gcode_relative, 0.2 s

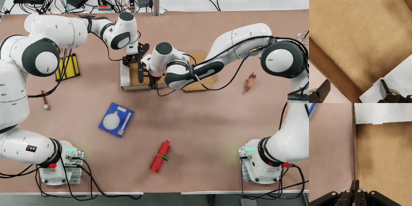R 387 47 48, -2 21 -98, 100 4 -1, 4. L 558 162 35, -6 5 -100, -81 59 8, 89. Camera -91 14 1037, 34 1 -94, 0 -100 -1

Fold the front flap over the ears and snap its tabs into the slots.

T1 G91 G1 X0.0 Y0.0 Z0.0 A0.0 B0.0 C0.0 S0.0
T2 G91 G1 X1.1 Y5.5 Z-3.3 A0.2 B-1.9 C6.3 S89.4
